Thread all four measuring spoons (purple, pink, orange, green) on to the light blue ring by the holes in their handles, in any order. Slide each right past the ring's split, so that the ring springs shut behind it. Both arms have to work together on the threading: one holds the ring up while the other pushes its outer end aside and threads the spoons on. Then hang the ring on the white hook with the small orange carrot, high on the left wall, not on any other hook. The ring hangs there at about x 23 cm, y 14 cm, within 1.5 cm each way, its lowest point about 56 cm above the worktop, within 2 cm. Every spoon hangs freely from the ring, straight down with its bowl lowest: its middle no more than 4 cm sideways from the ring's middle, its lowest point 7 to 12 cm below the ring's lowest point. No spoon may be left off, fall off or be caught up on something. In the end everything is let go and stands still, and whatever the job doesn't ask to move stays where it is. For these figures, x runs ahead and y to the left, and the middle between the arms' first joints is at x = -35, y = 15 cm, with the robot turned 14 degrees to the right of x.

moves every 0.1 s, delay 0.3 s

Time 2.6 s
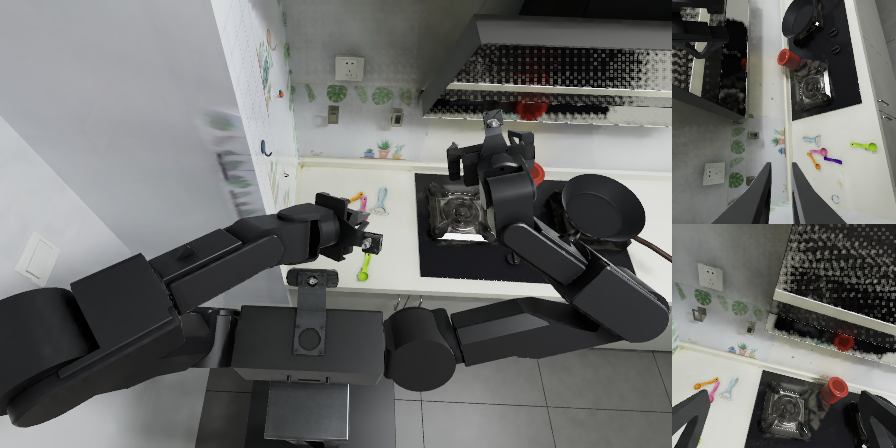C559 R571643384504535594596473506099e627659302 L520654341568556547488572432013e433607265

L504496500
L503496500
L503497500
L503498500
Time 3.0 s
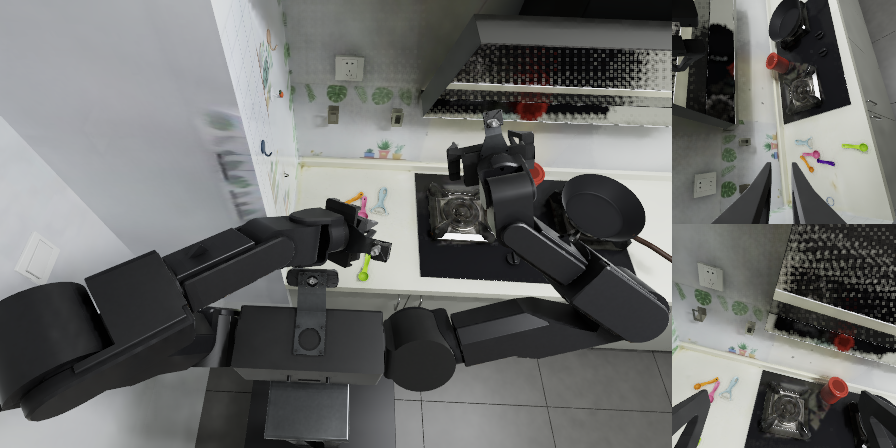C559 R571643384504535594596473506099e627659302 L520654340568557546487572431013e435606266

L502499499
hold
hold
hold
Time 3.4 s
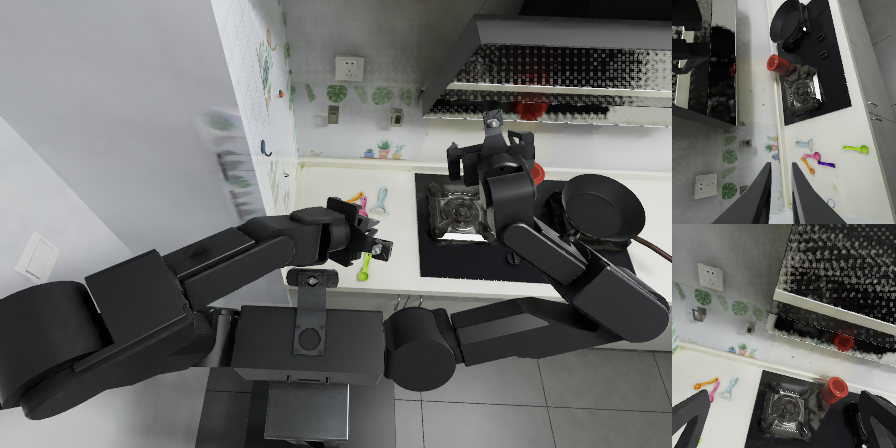C559 R571643384504535594596473506099e627660302 L521653340569556546488572431013e435606266

R502504501e501502498
R510514502498500502500e504510491
R520530502494500505500e509521481
R529544500492499509500e513535471
R528557498491497513500e513545466
R523568495491496518500e511554465
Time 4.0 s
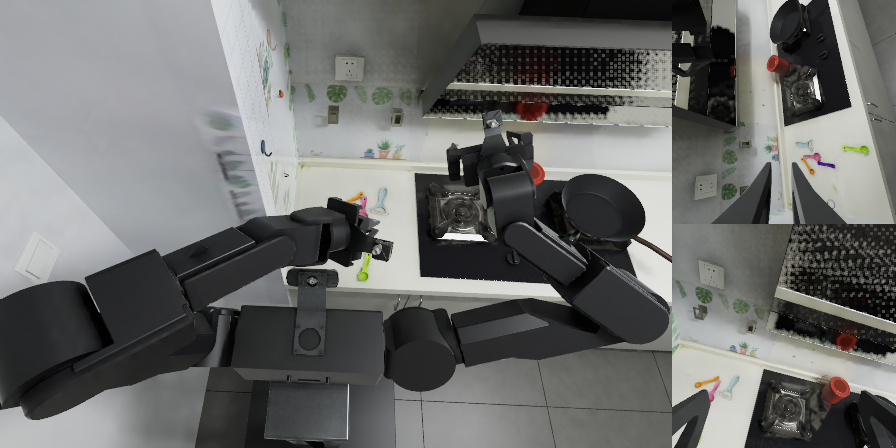C559 R574648385502538593597476507099e628664298 L521653340569556546488572431013e435606266

R513574492491493522500e507561466
R499578490491490527500e502566468
R487573488492490530500e497569474
R472556487497488534500e492572481
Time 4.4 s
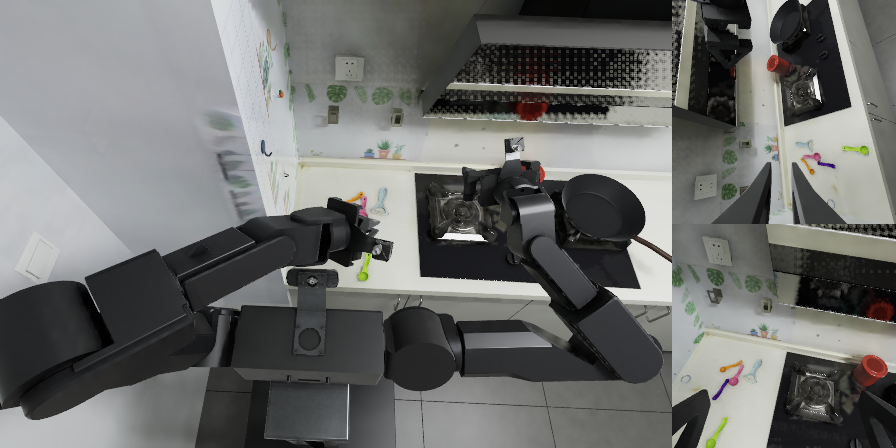C559 R582668384488544589599497515099e632680288 L521653340569556546488572431013e435606266

R465549487497488534500e488567486
R464537488498490533500e485561490
R465520489501491529500e485552495
R471513490500493522500e487538498
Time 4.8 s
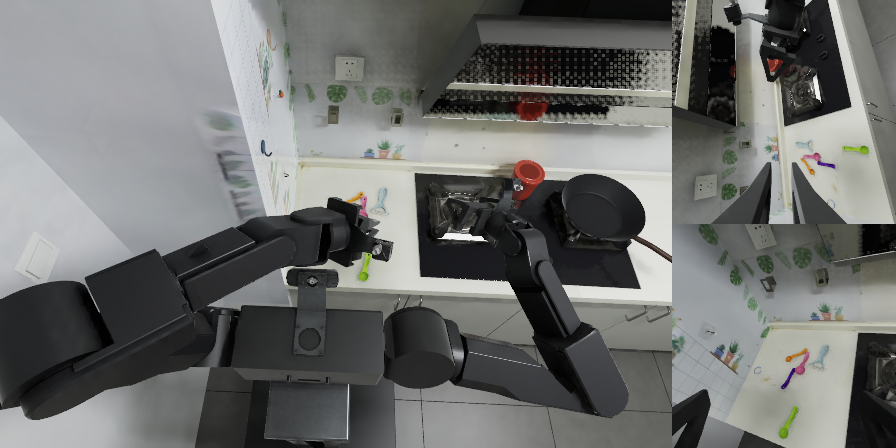C559 R573697380451535580583546530099e629708278 L521653340569556546488572431013e435606266

R482506494500496513500e491523500
R490501496501498505500e496511501
R496499498
R497499498
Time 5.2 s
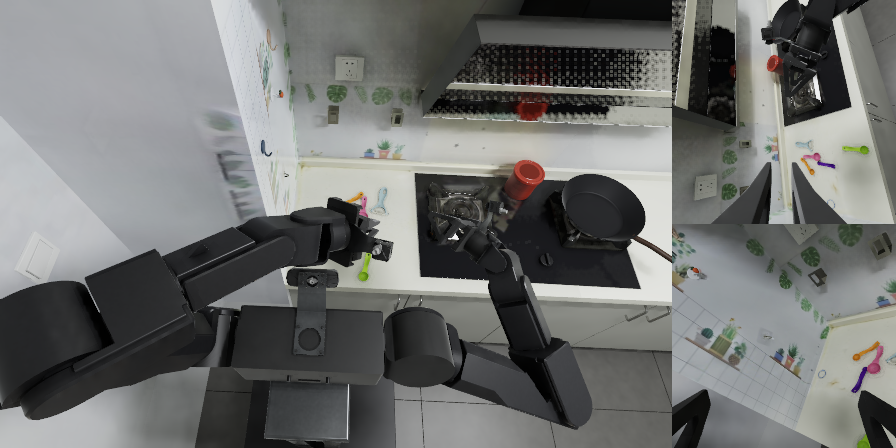C559 R563703377437515576562569537099e625723276 L521653340569556546488572431013e435606266

R497499498
R497499498
R497499498
hold
hold
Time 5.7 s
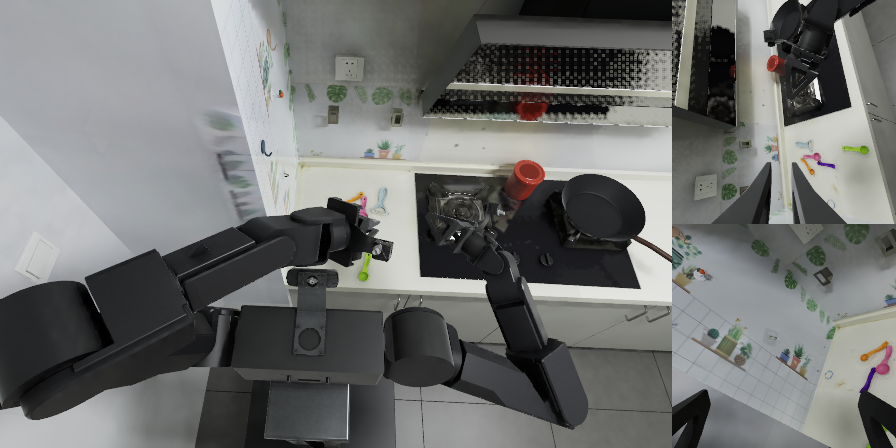C559 R562703377436514576561569538099e624725276 L521653340569556546488572431013e435606266

hold
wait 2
R502504504500501500460
R504509507499502500460
R510520515498506500460
